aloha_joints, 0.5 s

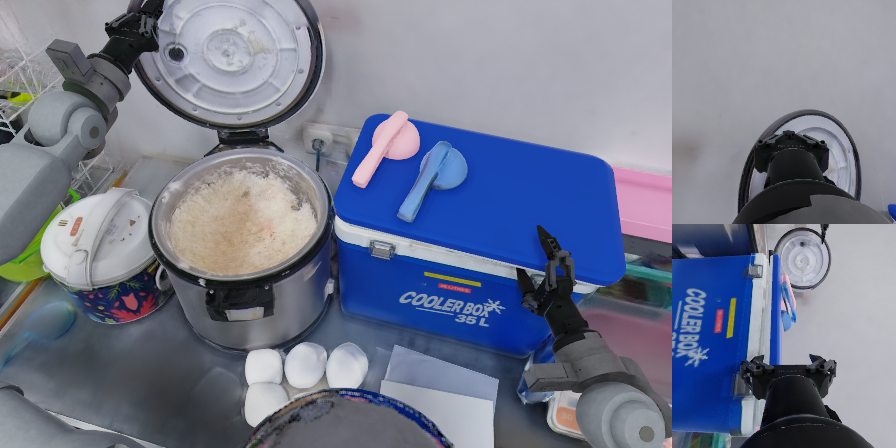R joints -65 50 33 130 -42 -2 -33, 540 -195 404, 91 40 0, 0 0 100, 102. L joints 125 11 -97 -81 -94 -4 1, 713 514 652, 96 -7 25, -8 -100 0, 0. Camera -6 2 1027, 62 16 -77, 27 -96 2
[2.176, 0.186, -1.686, -1.411, -1.640, -0.067, 0.026, 0.00, -1.139, 0.865, 0.579, 2.274, -0.738, -0.027, -0.568, 1.00]

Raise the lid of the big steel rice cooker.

[2.136, 0.036, -1.701, -1.591, -1.584, 0.017, -0.012, 0.13, -1.139, 0.865, 0.579, 2.274, -0.738, -0.027, -0.568, 1.00]
